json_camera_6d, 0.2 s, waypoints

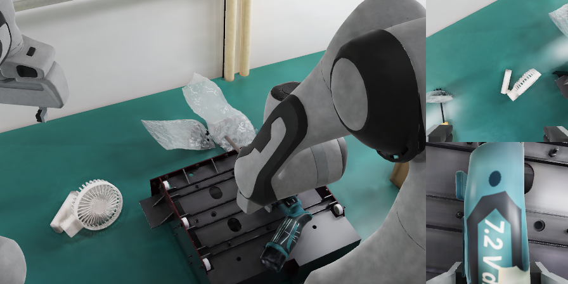R 137 114 1103, 3 70 72, 83 -42 37, 45. L -351 -51 982, -2 70 72, 99 9 -5, 78. Camera 991, 0 -70 -72
{"right": {"position": [0.137, 0.114, 1.103], "rotation": [-0.560, -0.581, 0.590, 0.828, -0.418, 0.374], "gripper": 0.045}, "left": {"position": [-0.351, -0.051, 0.982], "rotation": [0.098, -0.713, 0.694, 0.995, 0.085, -0.052], "gripper": 0.078}}

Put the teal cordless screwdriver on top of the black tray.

{"right": {"position": [0.138, 0.118, 1.108], "rotation": [-0.563, -0.584, 0.585, 0.826, -0.417, 0.379], "gripper": 0.046}, "left": {"position": [-0.351, -0.051, 0.982], "rotation": [0.098, -0.713, 0.694, 0.995, 0.085, -0.052], "gripper": 0.078}}
